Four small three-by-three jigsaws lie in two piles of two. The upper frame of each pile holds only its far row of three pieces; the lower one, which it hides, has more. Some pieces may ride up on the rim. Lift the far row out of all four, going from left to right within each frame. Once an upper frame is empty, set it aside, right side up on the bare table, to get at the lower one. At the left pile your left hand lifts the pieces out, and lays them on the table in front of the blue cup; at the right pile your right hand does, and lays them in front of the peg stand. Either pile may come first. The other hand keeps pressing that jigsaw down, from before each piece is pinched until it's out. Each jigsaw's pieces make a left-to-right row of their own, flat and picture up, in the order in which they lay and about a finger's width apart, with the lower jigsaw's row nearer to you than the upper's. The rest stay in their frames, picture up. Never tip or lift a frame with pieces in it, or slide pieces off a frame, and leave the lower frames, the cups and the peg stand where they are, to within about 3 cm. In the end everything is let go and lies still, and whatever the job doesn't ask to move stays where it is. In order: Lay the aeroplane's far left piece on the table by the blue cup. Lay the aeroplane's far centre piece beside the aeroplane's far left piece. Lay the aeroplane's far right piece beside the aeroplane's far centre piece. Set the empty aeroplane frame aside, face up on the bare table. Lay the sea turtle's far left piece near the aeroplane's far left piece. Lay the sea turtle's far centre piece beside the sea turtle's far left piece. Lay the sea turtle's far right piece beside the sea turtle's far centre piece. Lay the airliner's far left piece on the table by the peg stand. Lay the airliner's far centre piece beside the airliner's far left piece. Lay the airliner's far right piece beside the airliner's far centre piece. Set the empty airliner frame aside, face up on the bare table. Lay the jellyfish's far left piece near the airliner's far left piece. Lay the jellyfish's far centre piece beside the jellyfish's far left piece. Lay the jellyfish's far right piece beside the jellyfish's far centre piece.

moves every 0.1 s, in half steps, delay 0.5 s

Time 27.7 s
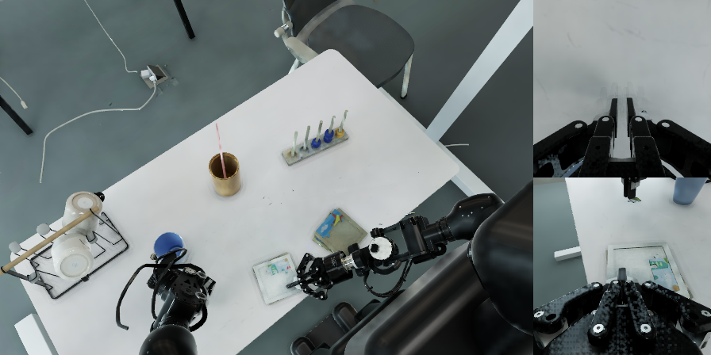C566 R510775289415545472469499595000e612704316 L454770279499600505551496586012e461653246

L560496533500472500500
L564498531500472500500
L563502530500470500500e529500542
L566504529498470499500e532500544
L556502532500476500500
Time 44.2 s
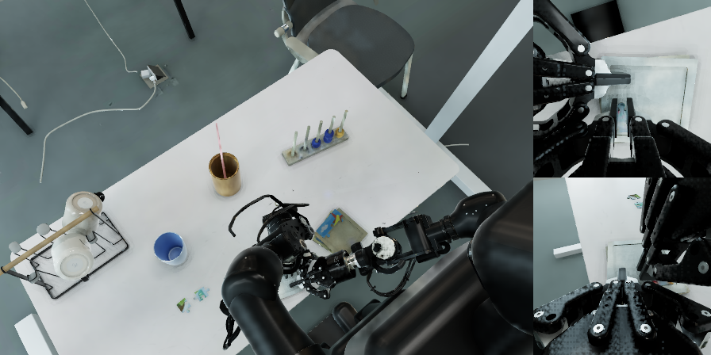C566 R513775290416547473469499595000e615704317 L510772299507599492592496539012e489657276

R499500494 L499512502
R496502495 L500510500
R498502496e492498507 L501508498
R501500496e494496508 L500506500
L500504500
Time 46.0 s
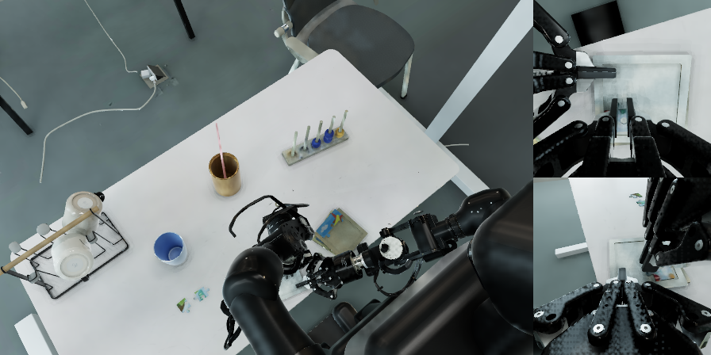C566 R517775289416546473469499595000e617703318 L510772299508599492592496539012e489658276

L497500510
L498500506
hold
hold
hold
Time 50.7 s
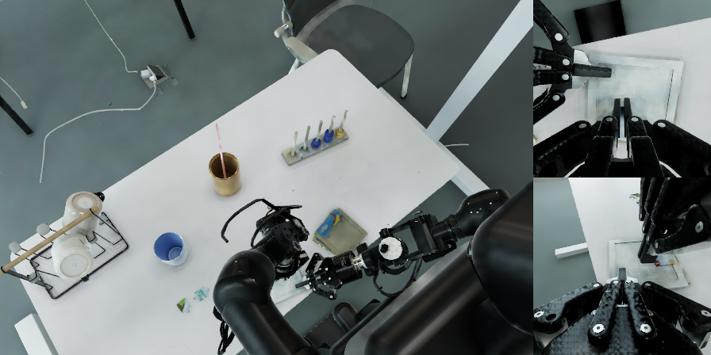C566 R517775289416546473469499595000e617703318 L507771297508599493588496547006e485656273

R510492513 L430504490500490500500
R501492506 L429506492500490500500
R496492502 L434506491500492500500
R496494502 L444508491500492503500
R498496503 L456506492502494501500
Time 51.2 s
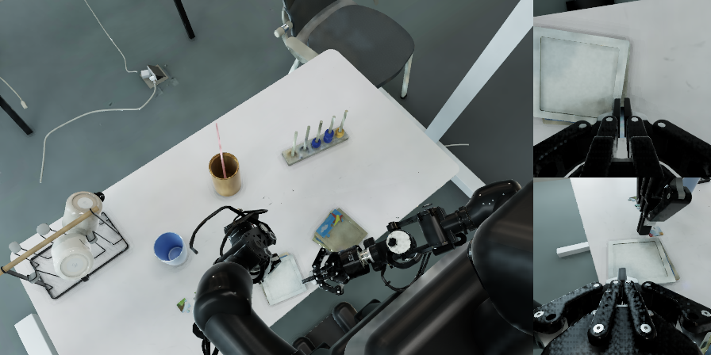C566 R521771292416547472468499595000e622701322 L490771295509599494586496552006e478656268

R498494503 L465506494500494500500
R499496502 L468506496
L477506498
L484506498500496500500
L488504499
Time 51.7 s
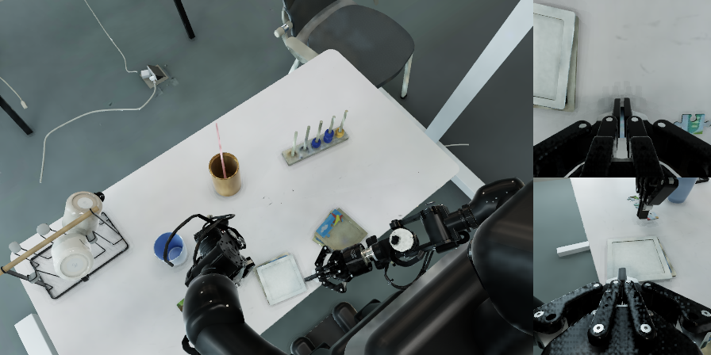C566 R522770293416547472468499595000e624700322 L475773292509599494582496557006e474658264

L490506500
L490508500500496500500
L488510499
L493508500500496500500
L497504500500498500507
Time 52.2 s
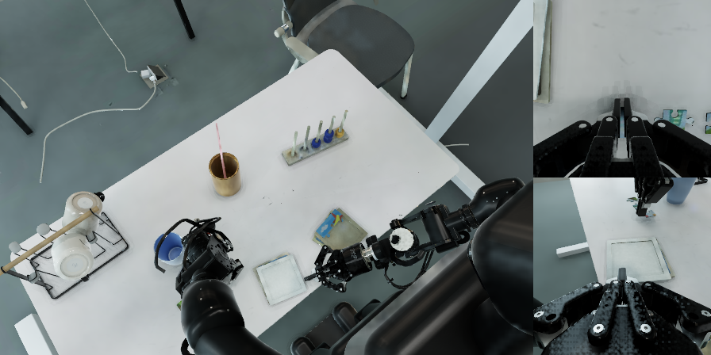C566 R522770293416546473469499595000e624700322 L468774291509599494580496560006e473661262

L502502501501500498507
L500500503501500498505
hold
hold
hold
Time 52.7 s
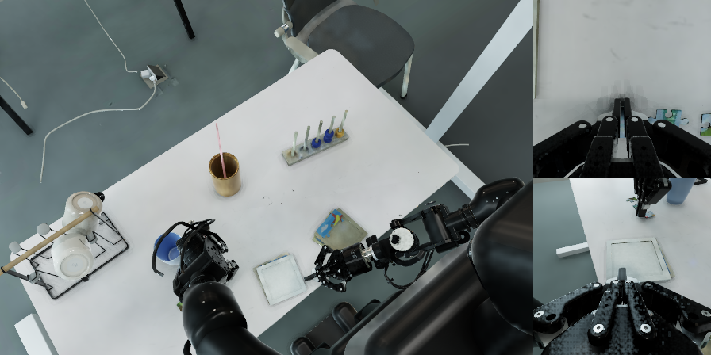C566 R522770293416546473469499595000e624700322 L466776291509599494578497562007e474664262

hold
L502490501502504501500
L502480501505508504500
L514468501505510504507
L527462498505510504507
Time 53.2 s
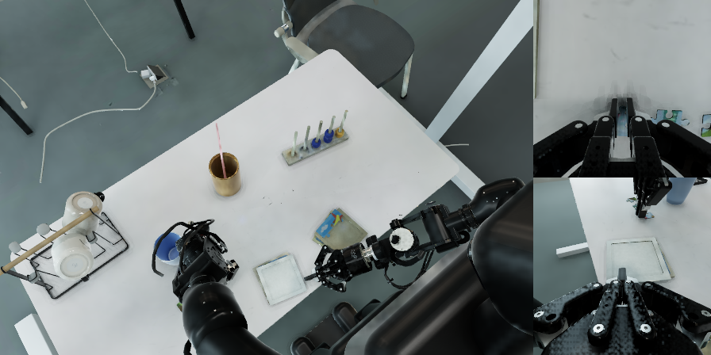C566 R522770293416546473469499595000e624700322 L466776291510599495578496562012e473663262

L547468500506512502505
L557474500506512502500
L564484501506510502500
L564490501505510504500
L566498499503512502500
L563504500504512501500
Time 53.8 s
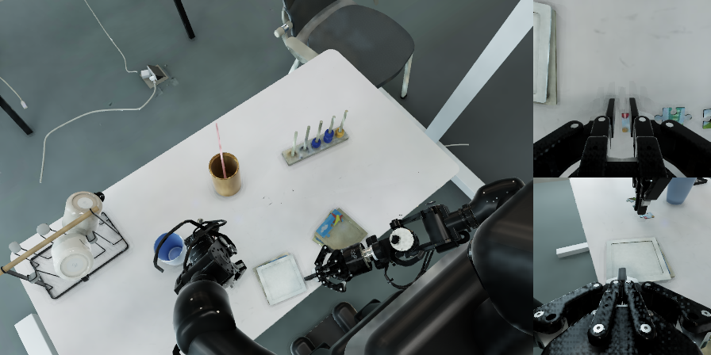C566 R522770293416546473469499595000e624700322 L471771291507600497583496556018e471655262

L544504498503508500500
L534508498502508501500
L527512500503506502500
L528514499503506500500
L520510497
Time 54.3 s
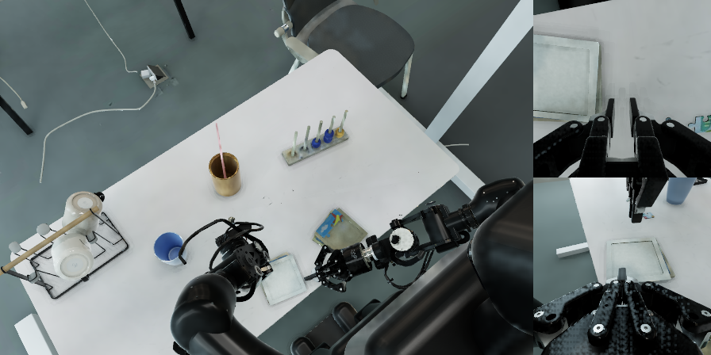C566 R522770293416546473469499595000e624700322 L486768290504600502588496548019e472650264

L513510500502506501500
L510514500502508501500
L510516497502508501500
L506510499
L503508500
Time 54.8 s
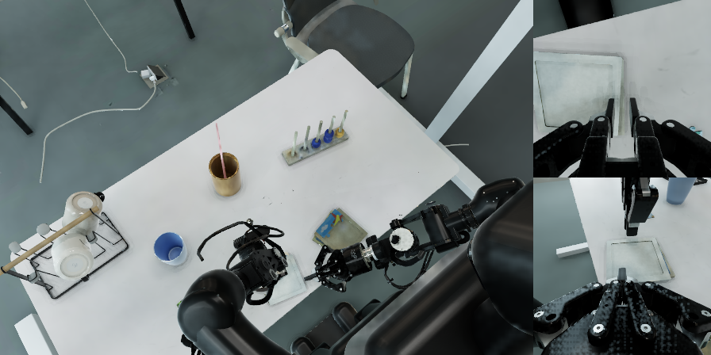C566 R522770293416546473469499595000e624700322 L493771290503600504590496543019e474651266

L500508500
L500508500
L500508500
L500506500
L500504500
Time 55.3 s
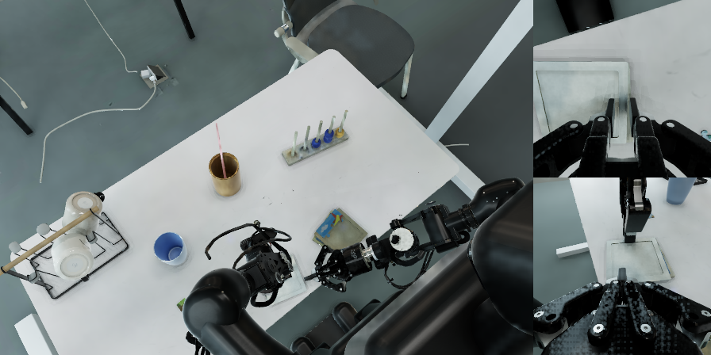C566 R522770293416546473469499595000e624700322 L495773290502600505592496539019e476653267

hold
hold
hold
hold
L500502500500502500488
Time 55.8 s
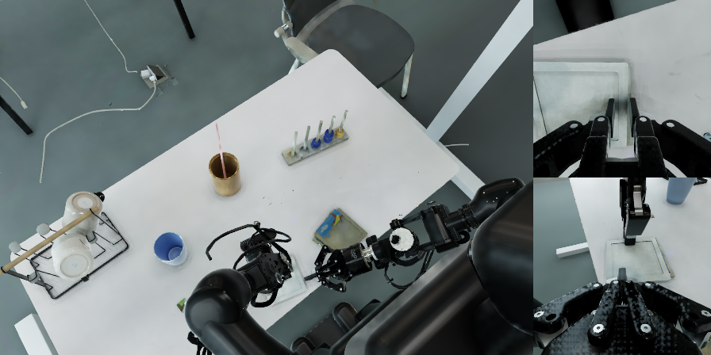C566 R522770293416546473469499595000e624700322 L495775290502600505592496539019e476655267

L500500500500502500488
L497500498502500501493
hold
hold
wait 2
L500498500
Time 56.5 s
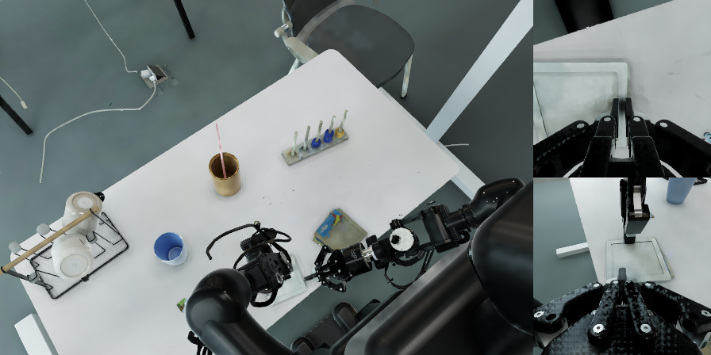C566 R522770293416546473469499595000e624700322 L495775290502600505592496538009e476655267

L499496502
L499486502
L499476502
L480480487
L458486473
L439492462
L439494462
L438496459
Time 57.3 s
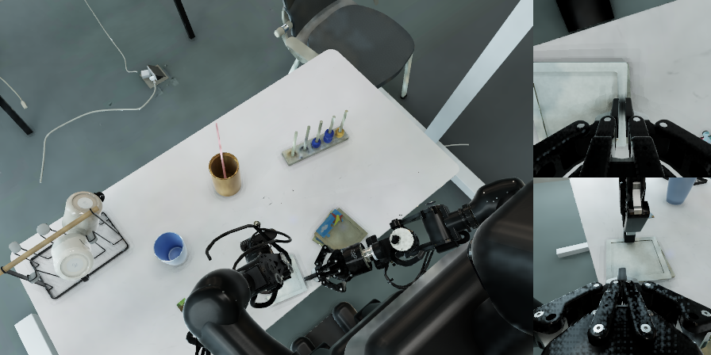C566 R522770293416546473469499595000e624700322 L495773290502600505592496538009e475653266

L441496458
L440498457
L440498457
L440500457
L438500459
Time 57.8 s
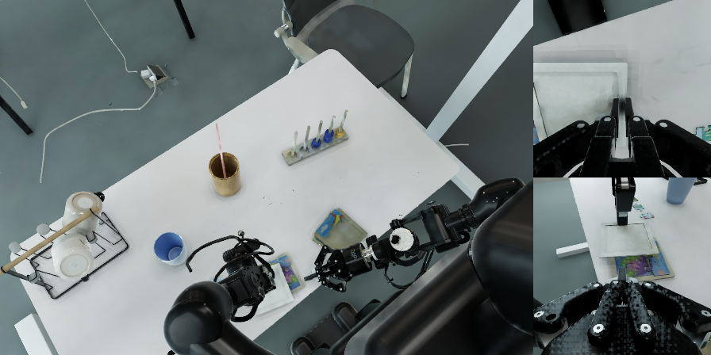C566 R522770293416546473469499595000e624700322 L484771283503600506593496538009e470649261

L437500458
L437500458
L440500457
L440502457
L438502456
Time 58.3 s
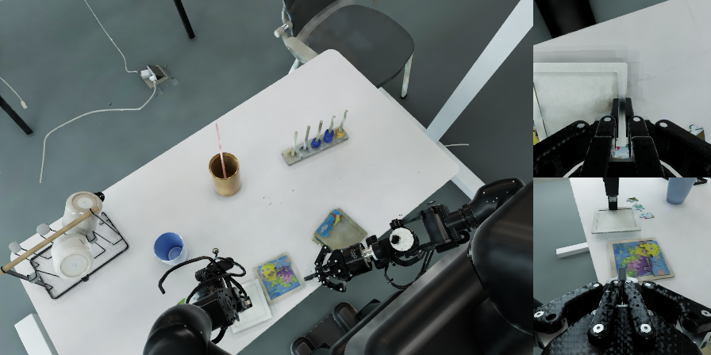C566 R522769293416546473469499595000e624700322 L470771272503600506593495537009e464646252

L438502456
L438504456
L438504456
L439504454
L441504456
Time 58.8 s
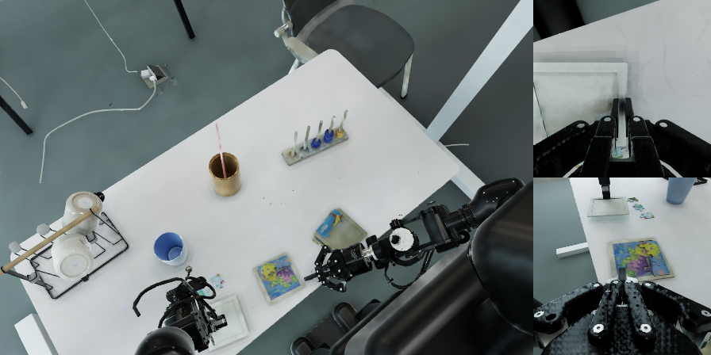C566 R522769293416546473469499595000e624700322 L455771262503600506593495538009e460646245

L444506455
L452506461
L463506470
L471506476
L474506478
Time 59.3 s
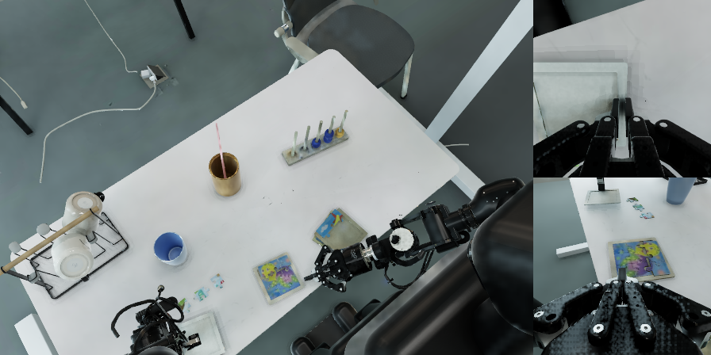C566 R522769293416546473469499595000e624700322 L440772252503600506592495538009e458649239

L478506479
L482504484
L488504489
L490506490
L492508491e501516486
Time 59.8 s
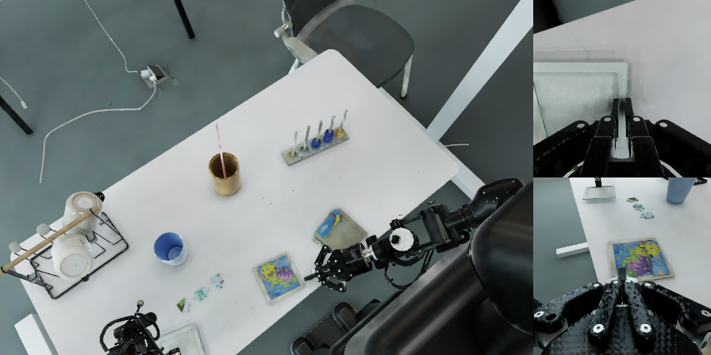C566 R522769293416546473469499595000e624700322 L430773245503600506592495538009e458654236

L490508493e501518486
L490506490
L494504491500500500510
L498502499500500500510
L499502502500500500508
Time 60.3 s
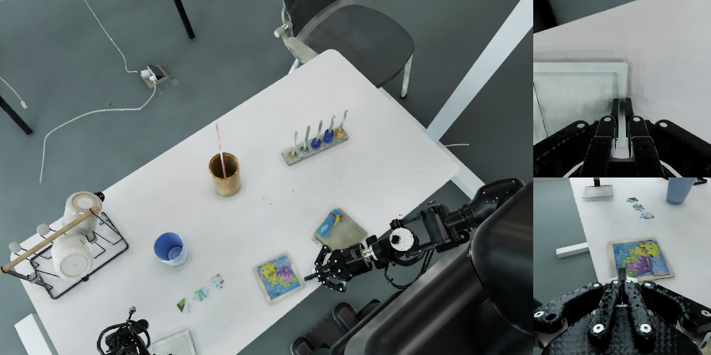C566 R522769293416546473469499595000e624700322 L426774241502600506592496538009e458657234

hold
hold
hold
hold
R497502500 L502490501500488500500
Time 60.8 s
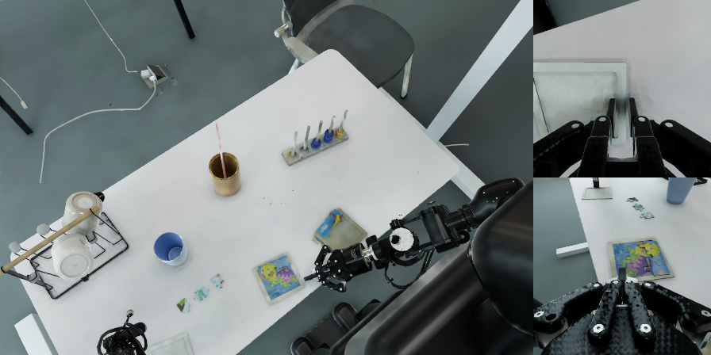C566 R522769293416546473469499595000e624700322 L425775240502600505592496538017e458659233

R496502499 L502480501500476500500
R496502499 L514472515500472500527
R496502499 L530472530500470500527
R496504499 L544478545502472501517
R494504498 L547482548502472501500
R494504498 L553488550501472498500
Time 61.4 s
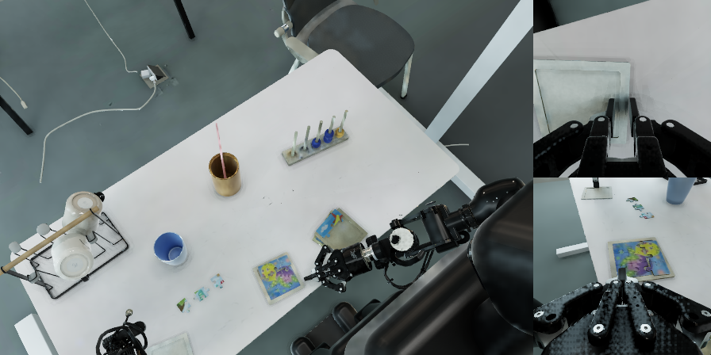C566 R522770293416546473469499595000e624700322 L426775240503600505590495544019e458658233

R494504498 L552490547500472500500
R494504498 L554492545500474500500
R492504497 L556494549501474498500
R492504497 L553496550500472500500
R495504496 L556496549500474500500
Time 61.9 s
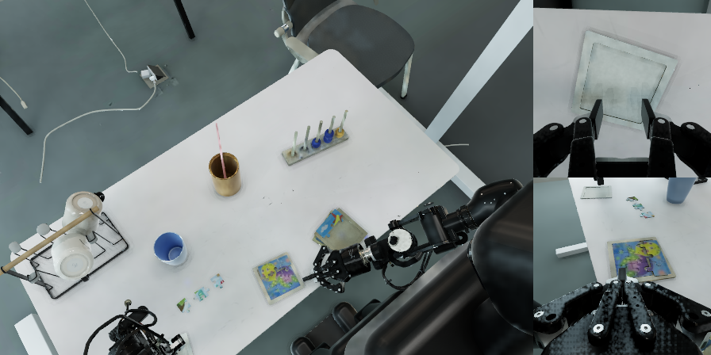C566 R521770293416546473469499595000e623700322 L435770249500600506575496566045e457649233

R495504496 L557498548500474500500
R495506496 L555498546500474500500
R495506496 L555500546500474500500
R497506498 L557500548501474498500
R497504498 L557502548501474498500
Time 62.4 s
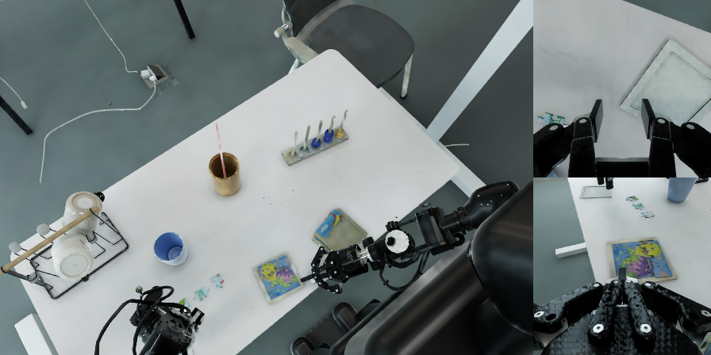C566 R520771292416546473469499595000e621701321 L448769261499600505554496584045e457647236

R497504498 L556502545500474500500
R497504498 L558504543498474499500
R497504498 L559504544498474499500
R498504496 L556506545500474500500e526508552
R498504496 L556506545500474500500e531506556
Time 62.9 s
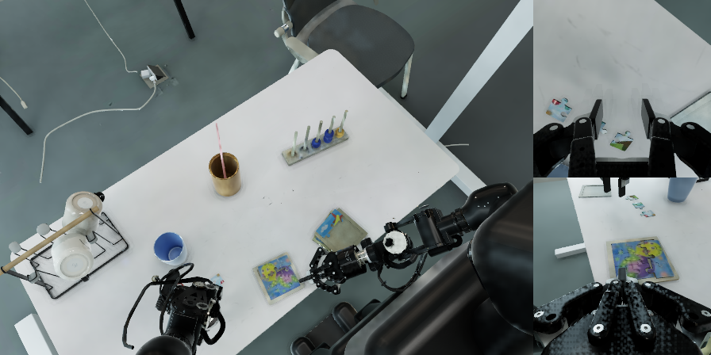C566 R519773292415546473469499595000e620702320 L462768273497600506531495595045e459648243

R498506499 L552504551500474500500
R498506499 L554506551500474500500
R500504497 L553512542500474500500
R498502496 L551512538500478500500
R500502497 L535510526500484500500e529506534
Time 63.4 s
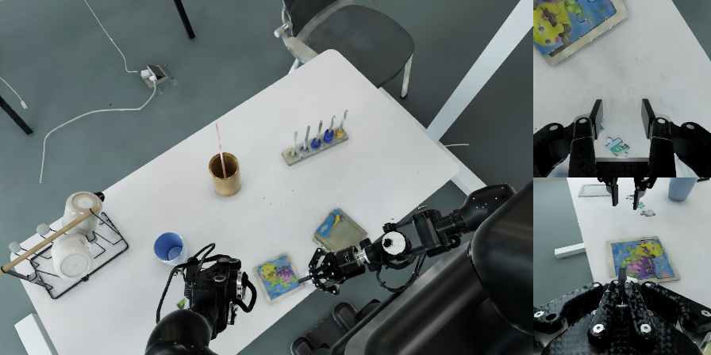C566 R518773292415546473469499595000e619702320 L476769284496600504504496600045e464652252

R500504497 L527510520498486499500e529502532
R500504497 L519508524499486502500
L520508523502486501500
R500502497 L519508512500490500500
L512510507500486500500
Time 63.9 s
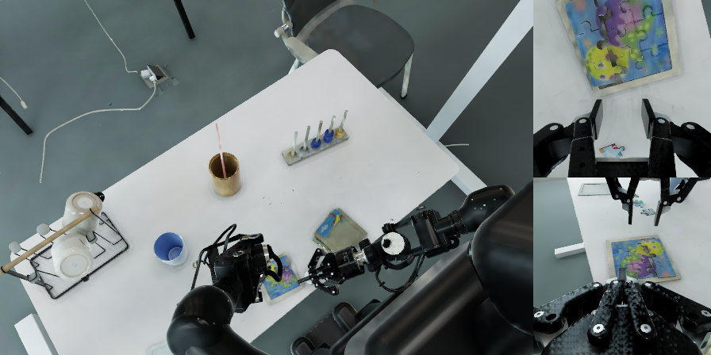C566 R518774292415546473469499595000e619702320 L488771296495600504481496598045e470657260

R500502500 L510512507500484500500
R500502500 L506512505500484500500e515506514
L505510504500488500500e515498514
R500504500e492498507 L501506506
R500506500e491498506 L499506504
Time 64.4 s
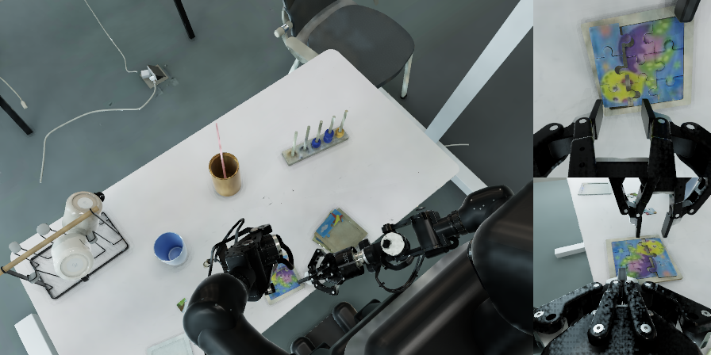C566 R518775292416546473469499595000e618702319 L493773300495600503469496595045e475659265

R498508503 L497508500
R499506502 L498508499
L500506497
R502504501 L498504499
R502504501
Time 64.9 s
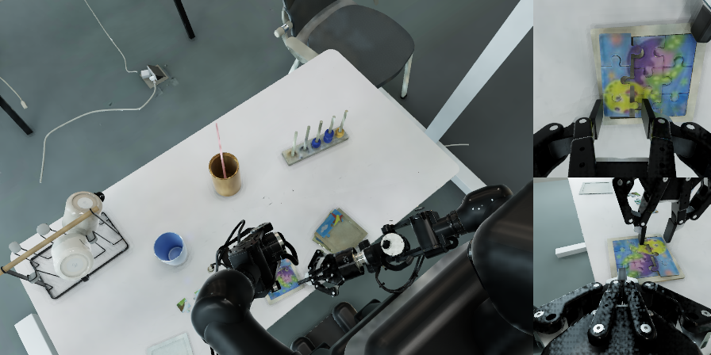C566 R518775291416546472468499595000e618702320 L494775302495600503460496592045e477661267

R502504501 Le507496508
R502502501 Le505494506
R502502501
R502504501
hold
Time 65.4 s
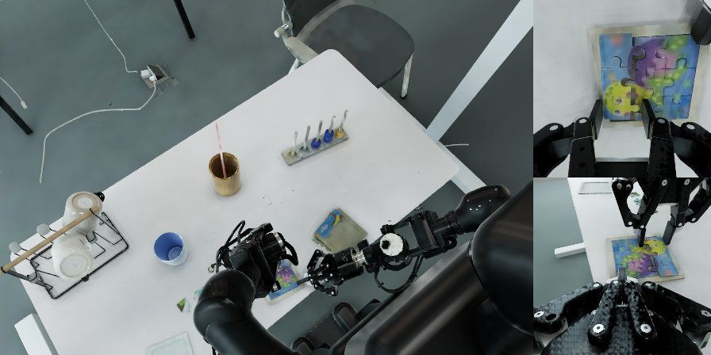C566 R518776291415546473469499595000e617702320 L494776302495600503460495591045e478661267

hold
hold
L502500497500500500490
L505500494500500500490
L504500495500500500493
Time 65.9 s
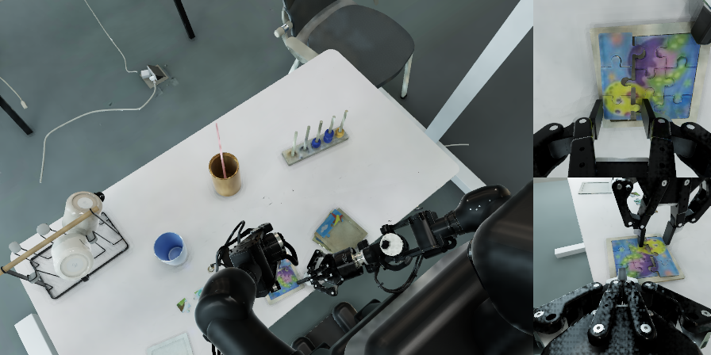C566 R517776291415546473469499595000e617702320 L494776302495600503460496592045e478661268

L504500495
R503502502 L504502495
L504502495
L504500495
L504500495
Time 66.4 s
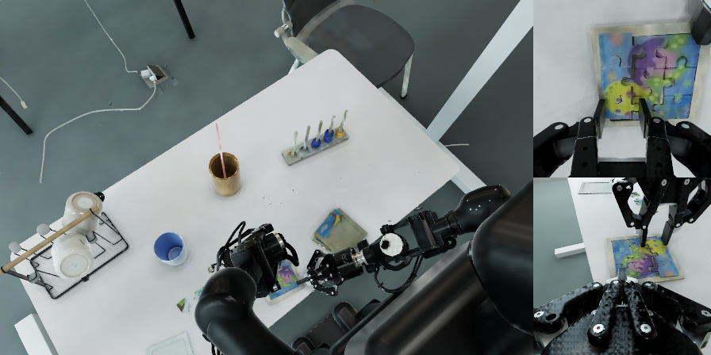C566 R517776291415546473469499595000e616702320 L494776302494600503460495592038e478661268

L504502495
L502502497
L502500497
L500498500
L496496505
L496486505
L496476505
L477478490500496500500
L455484476502492501500
L439490464502492501500
L440494460500492500500e470476473
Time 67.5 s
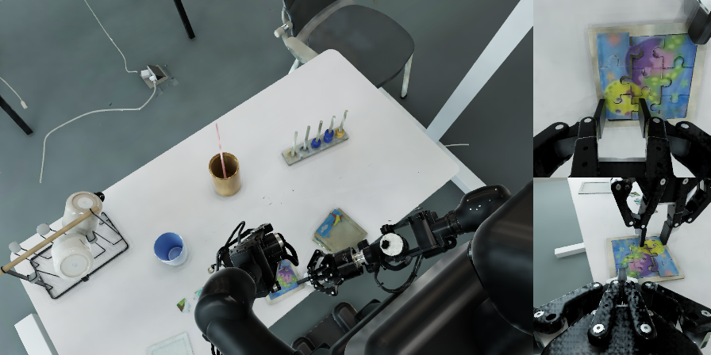C566 R518776291415546473469499595000e617702320 L494776301495600502460496592038e478660267

L437496460502492501500e474478475
L438496463502492501500
L439496462500490500500
L437498460499490502500
L440500457499492502500
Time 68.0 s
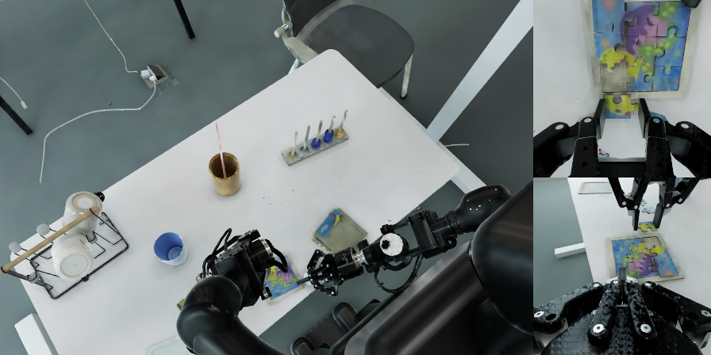C566 R518776291415546473469499595000e617702320 L487772295495600502456496590038e472656263

L441502458502492501500
L440504457502490501500
L437504458502490501500
L440504460500492500500
L448504463499494502500
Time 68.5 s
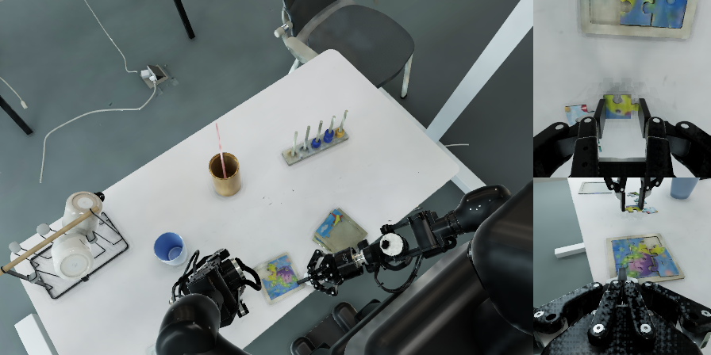C566 R518776291415546473469499595000e617702320 L472772285495600501450496587038e466652256

L459504474500494503500
L470504480
L473506482500496500500
L476504485
L480504487500496500500
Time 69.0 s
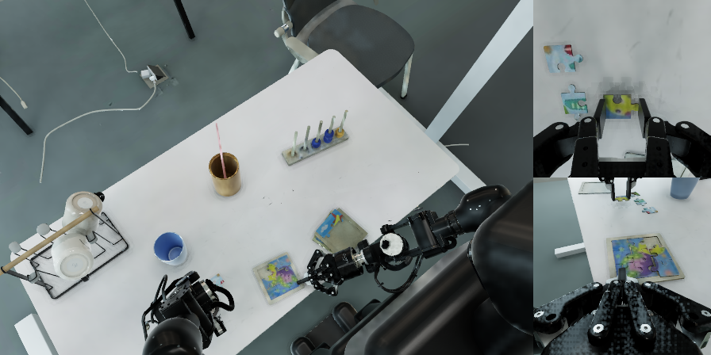C566 R518776291415546473469499595000e617702320 L458773275495600501444496583038e462652248

L484502491
L486504492502496501500
L486506495502496501500
L486508495500494500500
L489506494
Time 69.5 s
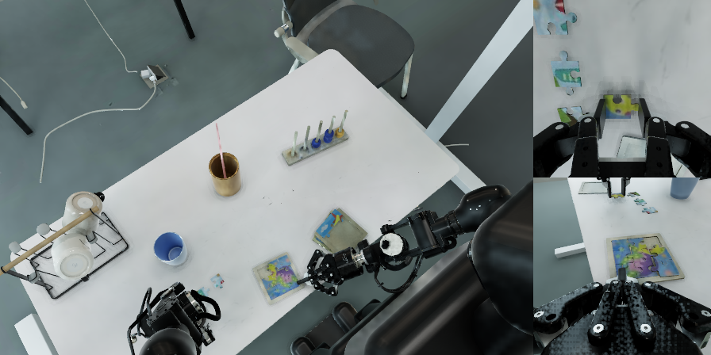C566 R518776291415546473469499595000e617702320 L452775270495600501442496581038e460653245

L496504499500500500508
L499502502502500501508
L499500504502500501505
hold
hold
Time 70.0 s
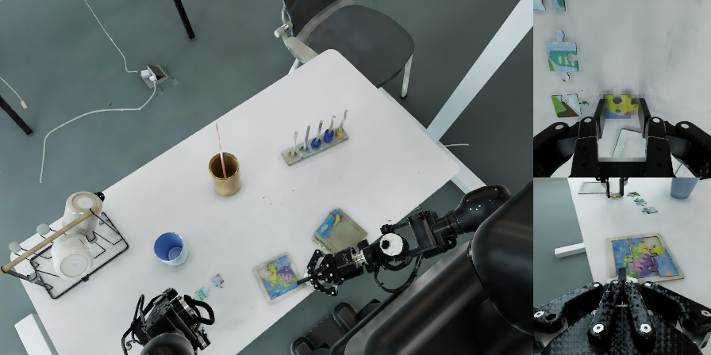C566 R518776291415546473469499595000e617702320 L449776268495600501439496579038e460654243

hold
L499490502500502500500
L499480502500504500500
L515472514500504500489
L532470527499504502489
